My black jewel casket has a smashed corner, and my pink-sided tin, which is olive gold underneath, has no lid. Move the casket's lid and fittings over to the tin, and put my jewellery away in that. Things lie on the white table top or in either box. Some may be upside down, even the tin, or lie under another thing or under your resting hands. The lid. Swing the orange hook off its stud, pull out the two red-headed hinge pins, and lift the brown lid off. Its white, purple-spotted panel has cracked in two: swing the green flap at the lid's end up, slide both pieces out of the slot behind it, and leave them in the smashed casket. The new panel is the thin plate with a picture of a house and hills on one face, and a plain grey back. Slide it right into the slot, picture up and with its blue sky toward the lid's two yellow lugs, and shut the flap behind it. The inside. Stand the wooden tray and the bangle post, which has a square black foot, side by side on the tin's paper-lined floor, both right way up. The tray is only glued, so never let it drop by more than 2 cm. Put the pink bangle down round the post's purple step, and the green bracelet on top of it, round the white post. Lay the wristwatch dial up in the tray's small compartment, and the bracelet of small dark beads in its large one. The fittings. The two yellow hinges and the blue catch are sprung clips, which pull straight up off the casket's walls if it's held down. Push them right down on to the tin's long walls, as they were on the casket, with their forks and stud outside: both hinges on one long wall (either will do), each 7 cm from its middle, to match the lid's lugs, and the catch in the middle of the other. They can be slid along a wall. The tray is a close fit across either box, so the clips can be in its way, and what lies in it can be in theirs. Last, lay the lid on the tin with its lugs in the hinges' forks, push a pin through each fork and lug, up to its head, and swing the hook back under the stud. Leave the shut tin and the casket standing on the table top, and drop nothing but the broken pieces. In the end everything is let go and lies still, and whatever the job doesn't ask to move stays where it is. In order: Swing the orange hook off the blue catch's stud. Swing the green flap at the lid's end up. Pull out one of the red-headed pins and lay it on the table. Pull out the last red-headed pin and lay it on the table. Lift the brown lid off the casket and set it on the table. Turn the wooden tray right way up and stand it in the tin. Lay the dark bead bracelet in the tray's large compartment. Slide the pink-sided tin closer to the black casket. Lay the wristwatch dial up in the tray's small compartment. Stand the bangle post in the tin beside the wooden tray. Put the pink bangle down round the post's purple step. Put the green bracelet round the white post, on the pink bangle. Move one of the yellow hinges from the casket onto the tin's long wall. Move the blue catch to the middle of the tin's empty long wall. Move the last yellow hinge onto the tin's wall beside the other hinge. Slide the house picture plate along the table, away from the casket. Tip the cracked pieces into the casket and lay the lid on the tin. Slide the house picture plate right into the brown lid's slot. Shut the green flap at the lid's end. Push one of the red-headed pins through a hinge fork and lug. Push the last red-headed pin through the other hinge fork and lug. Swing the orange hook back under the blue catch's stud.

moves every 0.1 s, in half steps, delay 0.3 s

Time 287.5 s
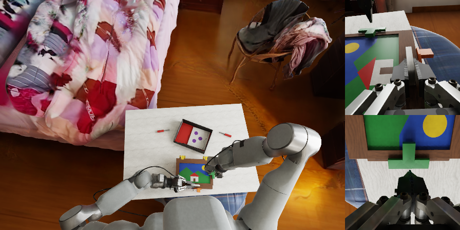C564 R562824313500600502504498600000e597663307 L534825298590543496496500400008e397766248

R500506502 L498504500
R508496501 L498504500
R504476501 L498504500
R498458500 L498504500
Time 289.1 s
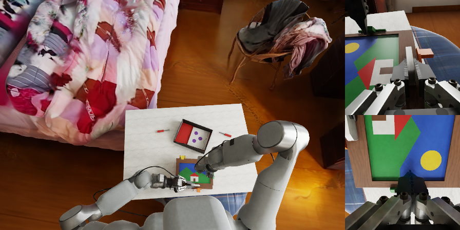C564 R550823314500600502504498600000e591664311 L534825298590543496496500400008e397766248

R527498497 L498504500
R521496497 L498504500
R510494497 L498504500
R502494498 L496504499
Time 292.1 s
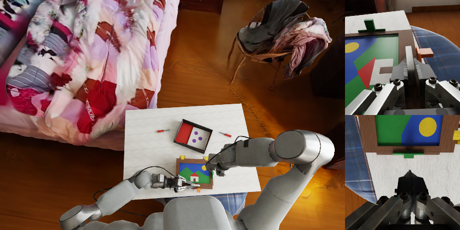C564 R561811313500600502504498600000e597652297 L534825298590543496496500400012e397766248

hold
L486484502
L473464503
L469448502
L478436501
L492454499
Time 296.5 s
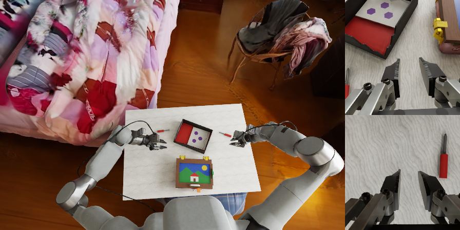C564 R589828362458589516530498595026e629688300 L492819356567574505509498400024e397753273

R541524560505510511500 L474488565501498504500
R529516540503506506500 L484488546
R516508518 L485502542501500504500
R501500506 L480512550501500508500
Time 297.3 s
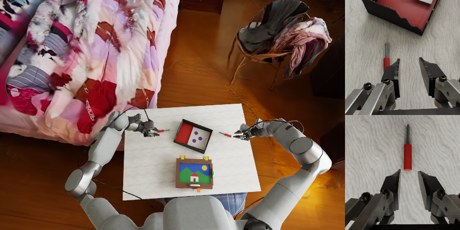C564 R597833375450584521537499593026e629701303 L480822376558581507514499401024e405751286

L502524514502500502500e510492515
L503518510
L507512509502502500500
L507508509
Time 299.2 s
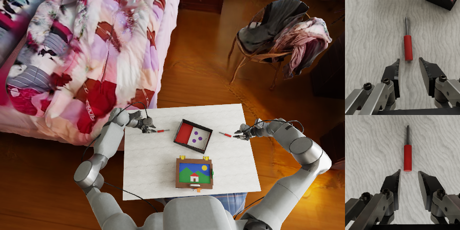C564 R597833375450584521537499593026e629701303 L475833385553585508516499401024e412750293

L508494501
L508494499
L508494499
L508494499
L508494499
L508494499
L508494499
L506496501
L504496501
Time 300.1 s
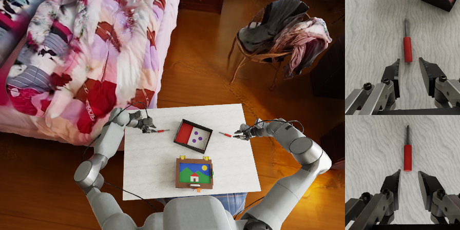C564 R597833375450584521537499593026e629701303 L475833385553584508516500401024e412750293

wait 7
R492514503 L506516503499498504500
R485524506 L508528503499496506500
R488522502 L508526499
R491516505 L504526499
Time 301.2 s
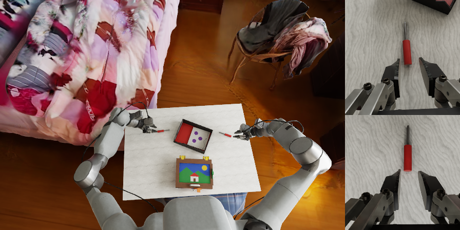C564 R597833375450584521537499593026e629702304 L476833385553584508515500401024e412750294

R491516505 L506524501
R491514505 L508522499
R496510503 L504516501
R498508504 L502514500
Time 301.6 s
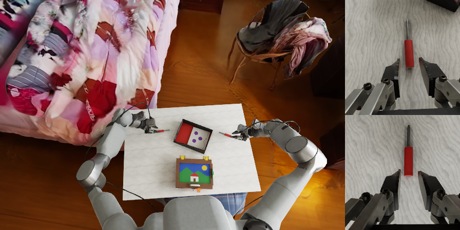C564 R594837376450584521537499593026e627704306 L478837385552585509517500401024e414752294

R496510503 L502514500
R496510503 L504516499
R494510503 L504516499
R496508503 L504514499
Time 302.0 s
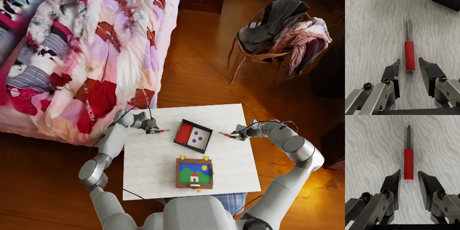C564 R593839376450584521537499593026e626706307 L479839386552585509517500401024e415753295

R498506502 L502510500
L500506500
L498504500
L498504500
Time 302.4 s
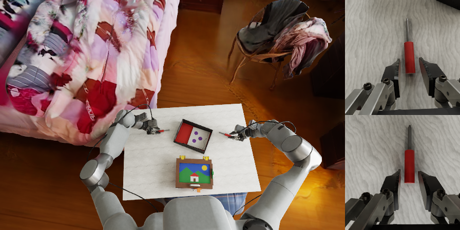C564 R591841376450584521536499593026e625707308 L480841386552585509517500401024e417753295

L498504500
L498504500
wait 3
R500500500500502500474 L500502498500500500475
R500500500500502500474 L500502498500500500475
R500500498498500500484 L500500500500500500485
R500498498498500500488 L498500500500500500488
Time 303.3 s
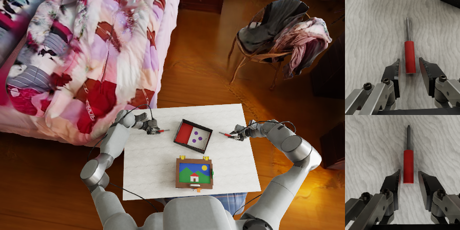C564 R592841377450584521537499593021e625708308 L480841386551585509517500401020e417754295

R500498498500500500488 L498500500500500500488
R500498500500500500488 L500500500500500500488
hold
hold
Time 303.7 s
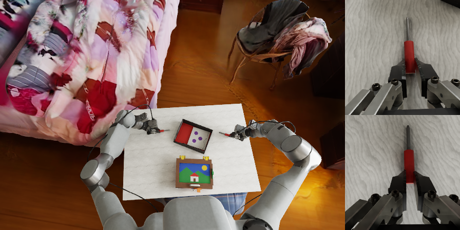C564 R592841377450584521537499593013e625707308 L480842386551585509517500401012e417754295

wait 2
R500476498 L500476498
R500454498 L501452496
R491454477502494502490 L508450473502504500490
R480468451502488502490 L515462447502508498490
R477478441500488502490 L519476434500510498490
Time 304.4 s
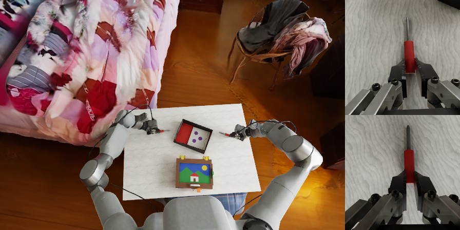C564 R592838377450584521537499593013e626705307 L480840385551586508517499401012e415753294

R475480440499486504490 L521482432500510498490
R476484436501484504490e526480467 L521482430502510496490
R476488432502486502490e529484465 L520484426501510496490
R479490459502492502490 L514490451500506498490
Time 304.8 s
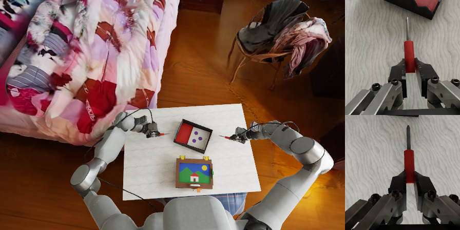C564 R589832368448584517530499595013e629698302 L482833375551586507512500401012e408751288

R477488459499490504490 L516488454500506498490
R479488447502486502490 L516486440500508498490
R476488432502486502490 L515486427500510498490
R481490457499492504490 L514490451500506498490
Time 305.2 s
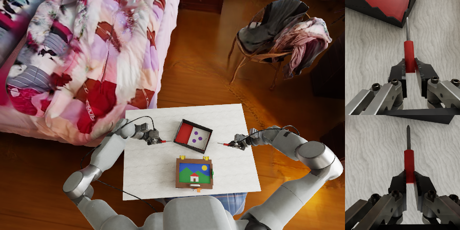C564 R585830357446583513521499598013e633695297 L485831363553585504507501400012e401751281

R481490461499492504490 L514490455500506498490
R481490459502490502490 L512488453502506498490
R479492457502490502490 L512490453500506498490
R484492466500492502490e515500478 L513492459
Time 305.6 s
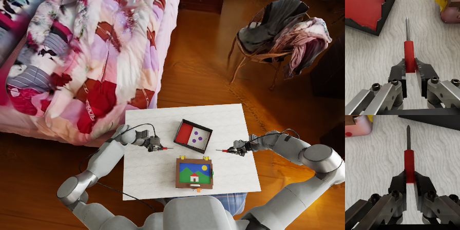C564 R582829346444582509513499599013e636692293 L487829352554584502502501400012e397750276

R487494472500494502490e515502480 L510492469500504500490
R488494482 L507494479
R487500492 L509500489
R486504498 L511506493
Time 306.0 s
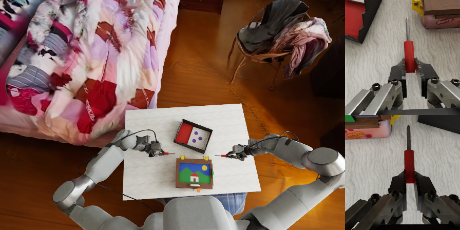C564 R579828339443582505507498600013e637691290 L489828344554584500499501400012e394749272

R486506496 L513506494
R486506496 L513506494
R488506497 L511506495
R488506497500498500490 L511506495
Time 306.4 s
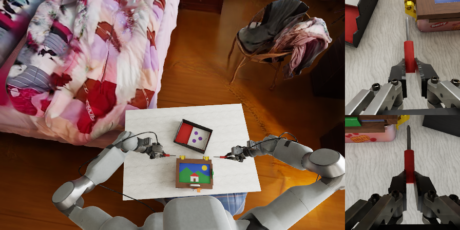C564 R577828337443582505506498600013e638691289 L491828342554584500498501400012e394750271

R488506498 L511504495500502498490
R490504499 L508502497
R494500497 L504502499
hold
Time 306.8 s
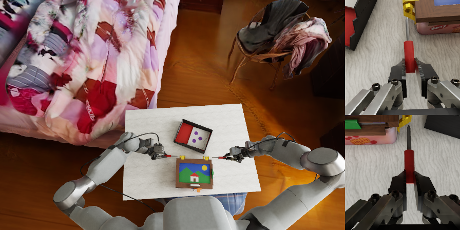C564 R575829337443582505506498600013e637691291 L493829341554584500497501400012e395750271

hold
hold
hold
R494500501 L504500501
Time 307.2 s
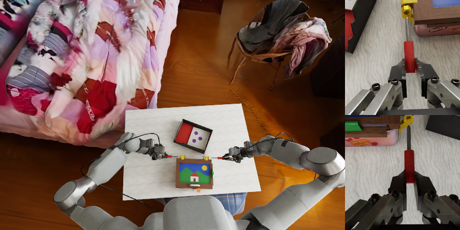C564 R574829336443582504505498600013e637691291 L493829341555584500497501400012e395751272

R488500500 L508498501498502500490
R484500500500502500490 L508498501496504499490
R484500498 L508498503
R482500498 L510500503
R482498500 L512500500
R482500500 L512498502
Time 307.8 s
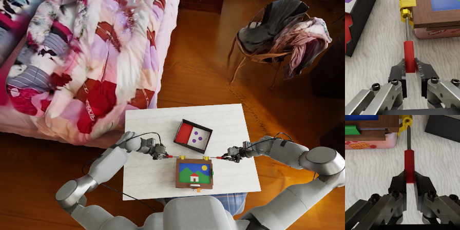C564 R573829337443582505506498600013e637691291 L495829340555583497495500400012e396751273

R484500500 L512498502
R488500500 L510498499
R488500500 L510498499
R486500500 L512498500
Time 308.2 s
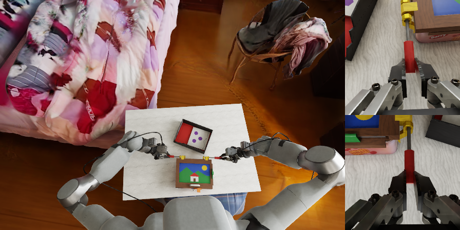C564 R570829337443582505506498600013e636691292 L497829341555583497495500400012e397752274

R488500500 L510498499
R492500501 L504498501
hold
hold
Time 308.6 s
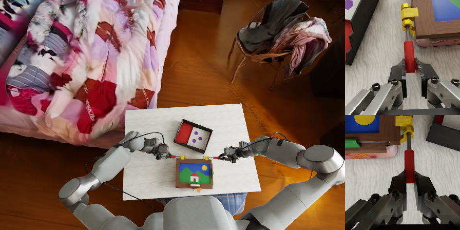C564 R568829337443582505506498600012e635691293 L499829340555583497495500400012e398753275

hold
R490500501 L510498499
R482498500 L516498500
R480498499 L520498499
R482498500 L516500500
R484500500 L514500500
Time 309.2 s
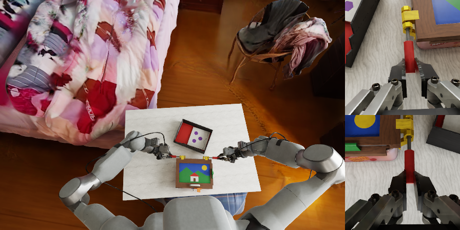C564 R566829337443582505506498600013e635691294 L501829340555583497495500400012e398753276

R490500501 L508500501
R490500499 L508498501
R488500500 L510498501
R486500500 L512500500
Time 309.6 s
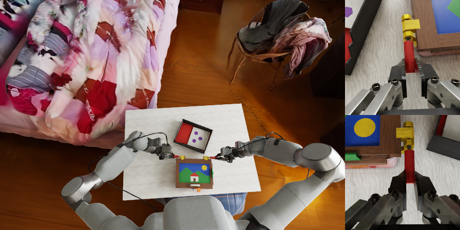C564 R563829337443582505506498600013e634691295 L504829340555583497495500400012e400754277

R488500500 L510500499
R492498499 L506500499
R496498499 L504498501
R496498499
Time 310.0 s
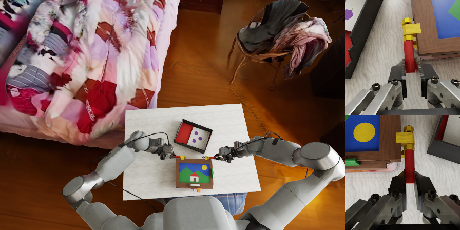C564 R561829337443582505506498600013e633691296 L505829340555584497495500400012e401754278

R496498499
R496498499
R496498499
R496498499
R496498499
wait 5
R496498499500502502514 L502500500500500498514
R496498499500502502512 L502500500500500498512
R498500500500500502510 L502500498500500498510
R506504501
R508504499
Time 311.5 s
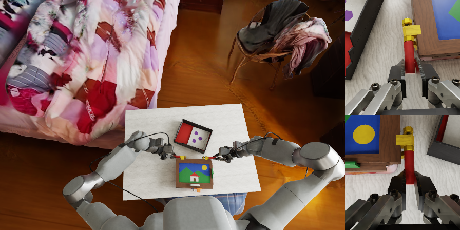C564 R560829337443582505507498600018e633691296 L506829340555583497495500400017e401754278

R508504499 L496500499
R508504499 L496500499
R516476498 L490474499
R523448497 L482446500
R524434503 L479428503
R524432501 L479428507
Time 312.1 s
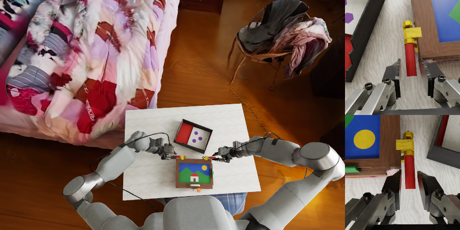C564 R560828336442581505507498600024e633690295 L506828340556583497495500400023e400754278

R518460502 L487458504
R510488503e510500483 L496486503
R506504497e507506493
R506504497
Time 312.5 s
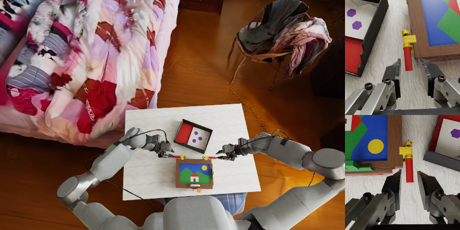C564 R563815337442581505507498600024e637684287 L503816340556583497495500400023e397750277

R506506497 L496502499
R508506497 L496502499
R508506497
R508504499
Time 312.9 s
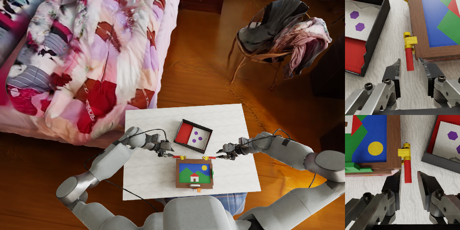C564 R563814337442581506507498600024e638684286 L503815341556583497495500400023e397749277

R508504499
R508504499
R508504499
R508504499
R506504499
R504504499
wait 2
R487500474500500502476
R470498448499500506476
R460494434499498510486
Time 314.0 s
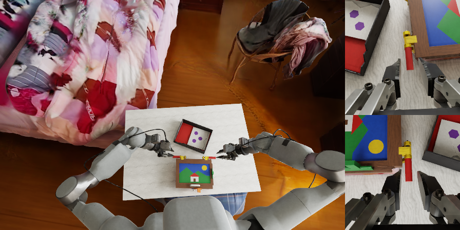C564 R564815336442581505507498600024e638684285 L503815340556583497495500400023e397749277

R460494434501498510500
R460494434501498510500e527520461
R458494434498498512500e527524461
R457492438498500512500
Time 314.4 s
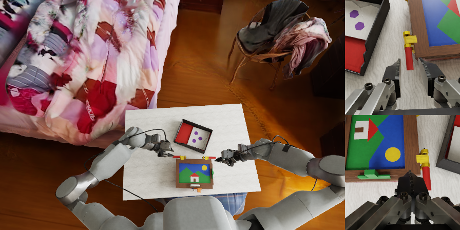C564 R559815327439579505507499600000e641686281 L503815340556583497495500400023e397749277

R460492436501500510500
R460492434501498510500
R458494434499498510500
R460494436499498510500
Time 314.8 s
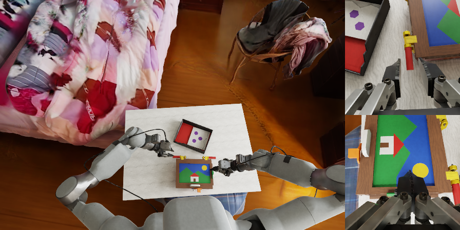C564 R551814314433574505506499600000e646690274 L503815340556583497495500400023e397749277

R461494439501498510500e518526468
R475494460501500506500e513522473
R479494471499500506500
R481496473
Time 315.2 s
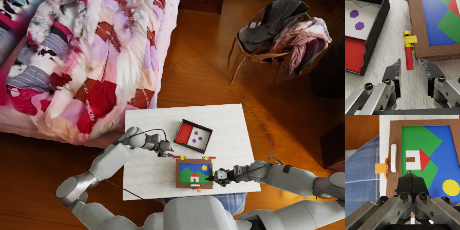C564 R544813301428570504505499600000e649693269 L503815340556583497495500400023e397749277

R482498469499500504500
R483496472499500504500
R486496480
R488496486499500504500
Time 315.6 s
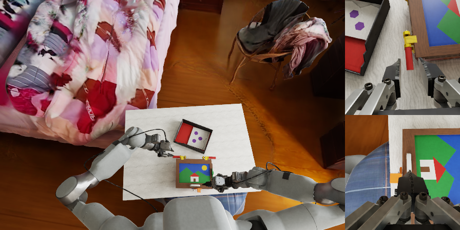C564 R540812295426567504504499600000e651696265 L503815340556583497495500400023e397749277

R491498489e505512491
R493500489
R494498487500500502500
R491498489
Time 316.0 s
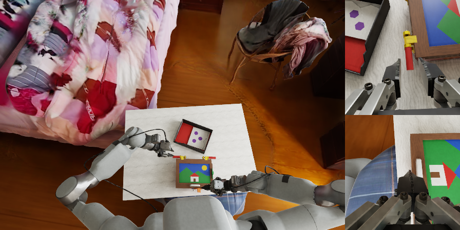C564 R537812291425566504504499600000e651697264 L503815340556583497495500400023e397749277

R491498491
R495498495
hold
hold
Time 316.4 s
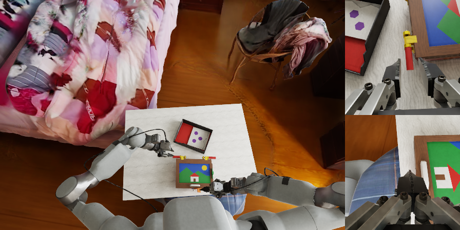C564 R536812289424565504505500600000e652698263 L503815340556583497495500400023e397749277

hold
R500518502502500502500
R499534504
R503544504
R501544504
R502542500502500498500
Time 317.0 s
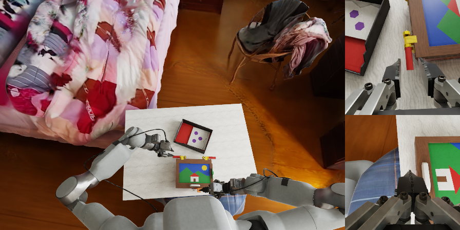C564 R535814289423564504504499600000e652701263 L503815340556583497495500400023e397749277

R502536498
R506530497
R512530500
R510534501
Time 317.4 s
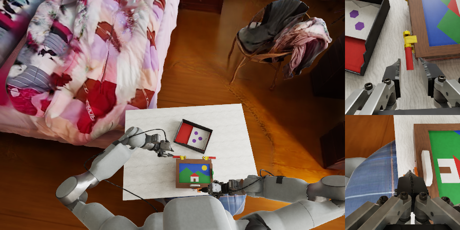C564 R535822290424564505505498600000e650704271 L503815340556583497495500400023e397749277

R506536501
R500534500
R496532499
R488526500
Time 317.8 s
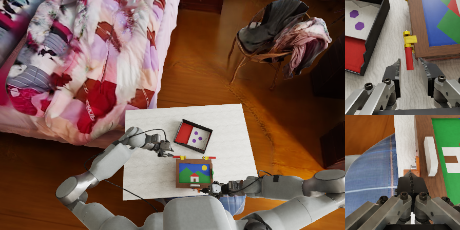C564 R537828290423564505505498600000e648707277 L503815340556583497495500400023e397749277

R484520500
R496508498
R511496495
R510476485
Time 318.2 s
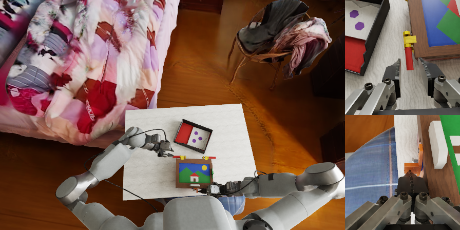C564 R535834290424565505505498600000e645710283 L503815340556583497495500400023e397749277

R501456480
R493446475e535486418
R491444477e536494404
R491444479
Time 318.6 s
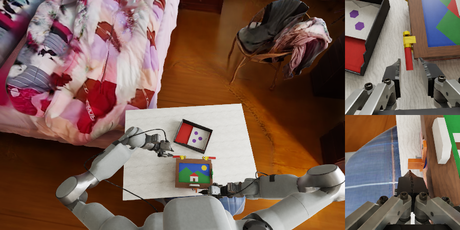C564 R537832288424565505505498600000e647709279 L503815340556583497495500400023e397749277

R491444479
R490444481
R488440482e499604270
R498464488e501624268
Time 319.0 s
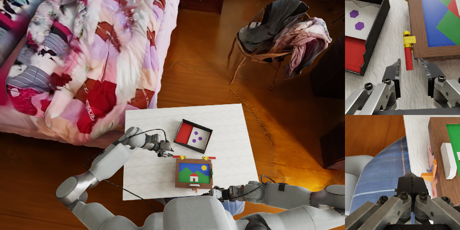C564 R536822282424565504504498600000e653707261 L503815340556583497495500400023e397749277

R491478493e503646275
R484480498e497644300
R482486498e495638320
R484488502e492632338
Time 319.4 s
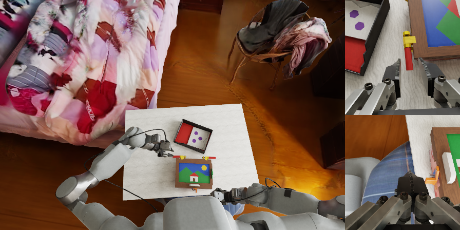C564 R537815279425566505506498600000e654703252 L503815340556583497495500400023e397749277

R488492500e491624350
R490492503e490616360
R492494503e488608369
R493494505e489602380
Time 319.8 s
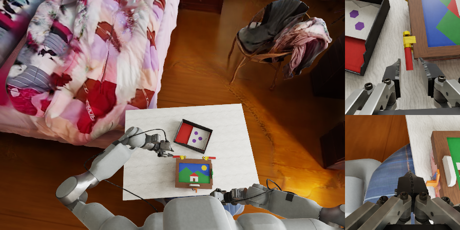C564 R536814279424565505506498600000e655707244 L503815340556583497495500400023e397749277

R491494505e488594390
R487494506e488588408
R475490507501498506500e490574438
R475488509501498508500e493550473
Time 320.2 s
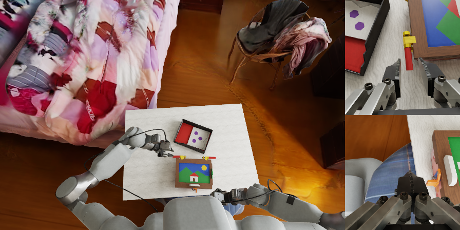C564 R537814278425566505505498600000e655711238 L503815340556583497495500400023e397749277

R489494509
hold
hold
hold
